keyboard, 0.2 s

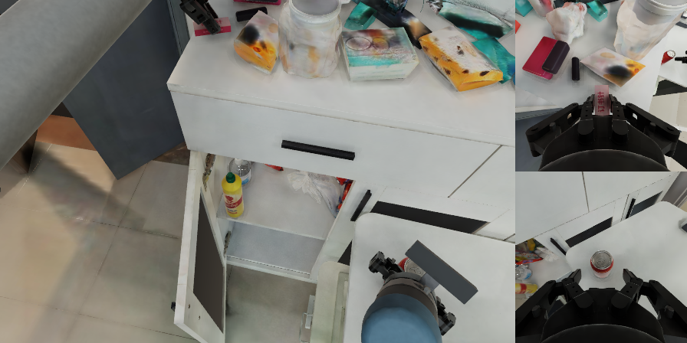R 278 605 159, 46 79 41, 67 -1 -74, 85. L -90 367 590, 46 89 8, 18 -1 -98, 28. Camera 1044, 0 84 55, 100 0 0

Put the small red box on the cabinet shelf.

L> r11 s2 x28
